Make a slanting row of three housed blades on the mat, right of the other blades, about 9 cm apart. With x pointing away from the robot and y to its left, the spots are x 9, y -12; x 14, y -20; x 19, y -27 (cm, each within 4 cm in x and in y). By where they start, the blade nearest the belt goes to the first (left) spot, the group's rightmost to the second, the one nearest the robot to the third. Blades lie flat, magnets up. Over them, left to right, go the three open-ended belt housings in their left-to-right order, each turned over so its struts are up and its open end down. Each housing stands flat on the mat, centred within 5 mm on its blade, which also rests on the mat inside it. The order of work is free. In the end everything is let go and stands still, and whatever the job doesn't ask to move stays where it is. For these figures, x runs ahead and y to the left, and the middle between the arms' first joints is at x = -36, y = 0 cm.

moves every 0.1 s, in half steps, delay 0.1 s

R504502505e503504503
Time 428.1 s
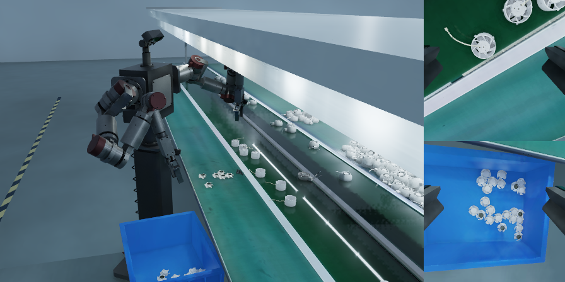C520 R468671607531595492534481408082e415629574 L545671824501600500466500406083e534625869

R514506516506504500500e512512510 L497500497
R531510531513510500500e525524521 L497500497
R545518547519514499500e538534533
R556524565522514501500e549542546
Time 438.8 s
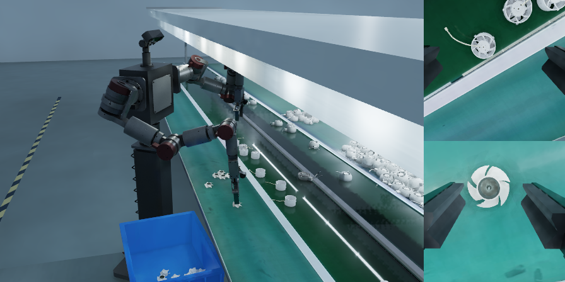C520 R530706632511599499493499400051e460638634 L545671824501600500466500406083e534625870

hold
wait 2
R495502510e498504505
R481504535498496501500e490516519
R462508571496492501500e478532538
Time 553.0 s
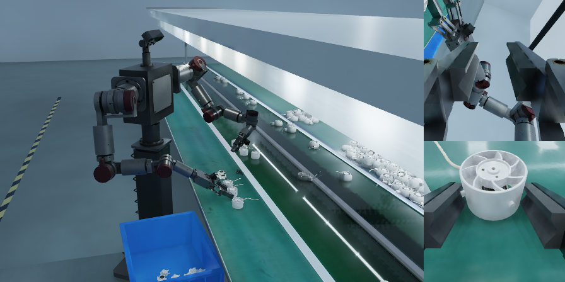C520 R526711657585552509510499401051e388668635 L530671708466501406529405488025e512656830

R499500498500500500511
R500500500500500500508
hold
hold
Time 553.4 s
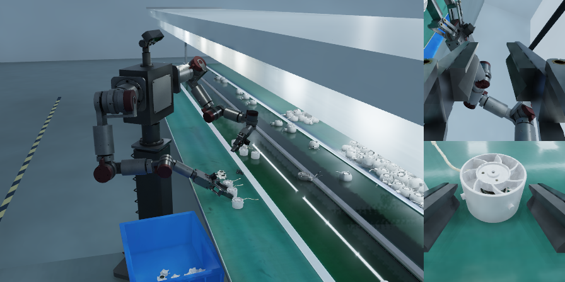C520 R526711657585552509510499401060e387668635 L530671708466501406529405488025e512656830

hold
R498496501
R496492499
R491486499
R489480498
R489478498
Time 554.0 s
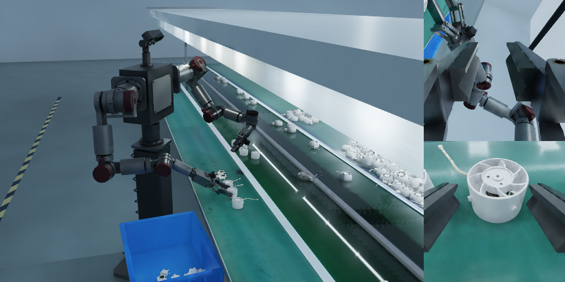C520 R525709657585551509511500401060e387668635 L530671708466501406529405488025e512656830

R491476499
R496476499
R497476499
R499474498
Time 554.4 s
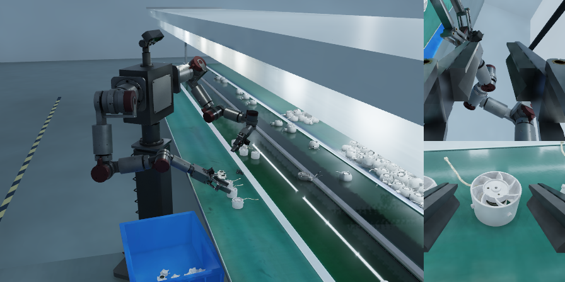C520 R523704657585552509511500401060e386668635 L530671708466501406529405488025e512656830

R500474500
R500474500
R500474500
R500474500500500500505
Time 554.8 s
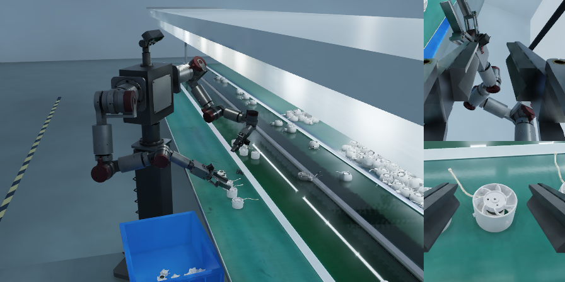C520 R523699657585552509511500401060e386668635 L530671708466501406529405488025e512656830

R500472500500500500505
R500480500
R500486500
R500494500
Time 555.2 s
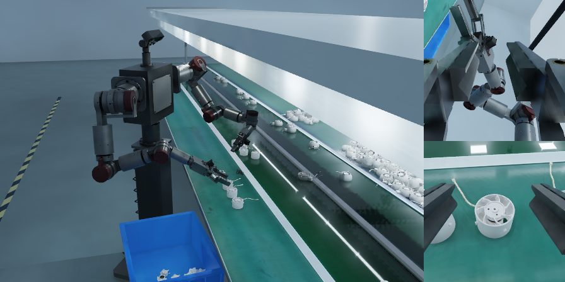C520 R523694657585552509511499401064e387668636 L530671708466501406529405488025e512656830

hold
hold
hold
hold
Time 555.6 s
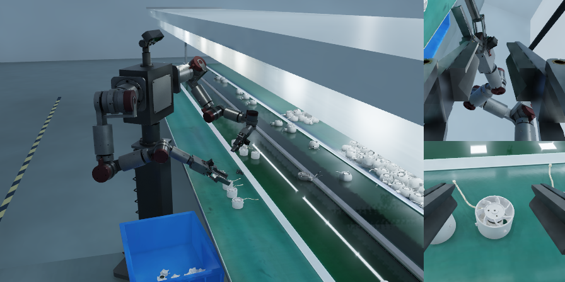C520 R523694657585552509511499401064e388668636 L530671708466501406529405488025e512656830

hold
hold
hold
hold
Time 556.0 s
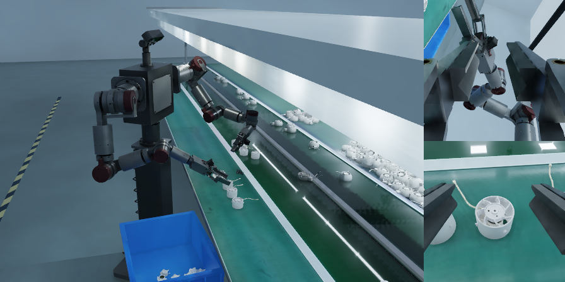C520 R523693657585552509511499401064e388668636 L530671708466501406529405488025e512656830

hold
hold
hold
hold
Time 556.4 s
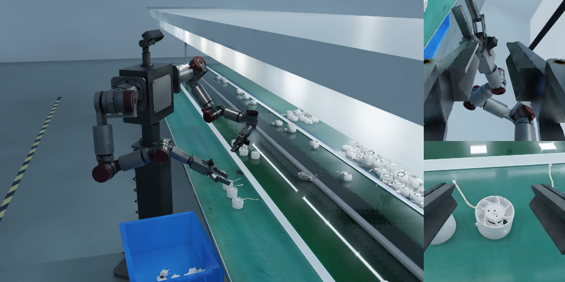C520 R523693657585552509511499401064e388668636 L530671708466501406529405488025e512656830

done
